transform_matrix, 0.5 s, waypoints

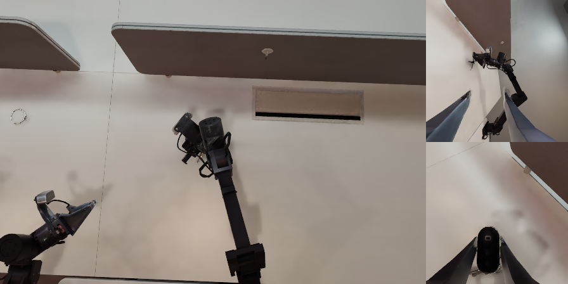R 554 -80 63, 37 48 -80, 80 -60 1, 35. L 323 165 227, 62 -77 -11, -13 -25 96, 57. Camera 399 -156 1039, 13 1 -99, 4 -100 0
right matrix: 0.477 0.797 0.370 0.554 0.640 -0.604 0.476 -0.080 0.602 0.010 -0.798 0.063; gripper: 0.035
left matrix: 0.770 -0.135 0.624 0.323 0.584 -0.248 -0.773 0.165 0.259 0.959 -0.112 0.227; gripper: 0.057

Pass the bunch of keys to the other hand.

right matrix: 0.041 0.918 0.393 0.496 0.509 -0.358 0.783 -0.064 0.860 0.168 -0.482 0.170; gripper: 0.000
left matrix: 0.905 0.247 0.347 0.337 0.378 -0.089 -0.922 0.116 -0.197 0.965 -0.174 0.241; gripper: 0.056
